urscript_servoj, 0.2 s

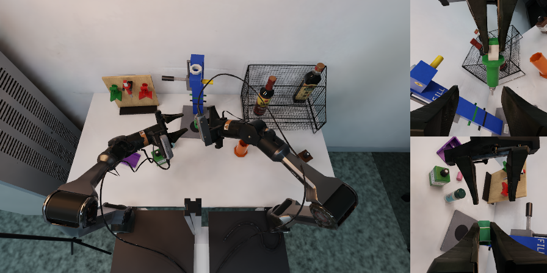R joints 39 78 -66 25 34 -96, 271 3 300, 43 66 -62, 68 22 70, 14. L joints -10 77 -35 70 -57 -1, 294 70 281, 50 -86 -12, -59 -23 -77, 50. Camera -110 0 965, 46 -2 -89, 0 -100 2
servoj([0.6781, 1.3686, -1.1580, 0.4409, 0.5940, -1.6693]) # right
rq_move(219) # right
servoj([-0.1670, 1.3523, -0.6189, 1.2231, -0.9916, -0.0158]) # left
rq_move(127) # left

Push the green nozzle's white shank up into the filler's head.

servoj([0.6935, 1.3756, -1.2059, 0.4582, 0.5842, -1.7298]) # right
rq_move(254) # right
rq_move(126) # left
